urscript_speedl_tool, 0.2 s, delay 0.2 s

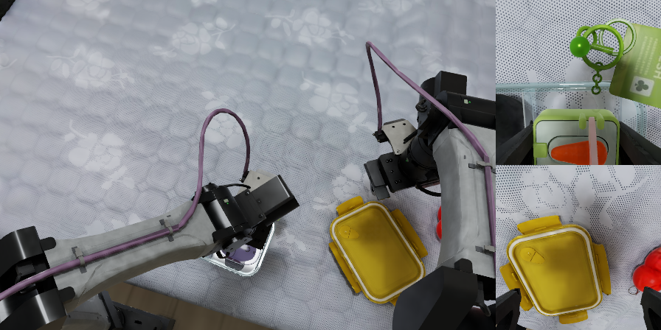R 277 655 234, 5 100 0, 97 -4 24, 85. L -2 720 184, 11 95 30, 92 2 -39, 51. Camera 806, 0 92 38, 100 0 0

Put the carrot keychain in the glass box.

speedl(in_tool([0.000, 0.000, 0.009, -0.01, -0.03, 0.00]), a=5) # right
rq_move(11) # right
speedl(in_tool([0.002, 0.005, 0.022, -0.02, 0.27, -0.01]), a=5) # left
rq_move(126) # left
